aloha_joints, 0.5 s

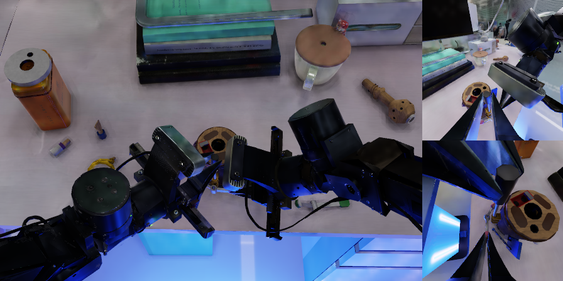R joints 34 88 47 -13 -33 -43, 251 -36 65, 11 70 -70, 99 -10 5, 4. L joints -46 80 26 42 0 2, 263 8 144, 63 -74 -23, -75 -66 2, 11. Camera 6 3 682, 48 1 -88, 0 -100 -1
[-0.796, 1.401, 0.450, 0.734, 0.005, 0.033, 0.12, 0.588, 1.540, 0.821, -0.233, -0.575, -0.743, 0.05]

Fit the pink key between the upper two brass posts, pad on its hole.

[-0.794, 1.418, 0.439, 0.758, 0.008, 0.031, 0.04, 0.575, 1.555, 0.838, -0.241, -0.582, -0.756, 0.00]
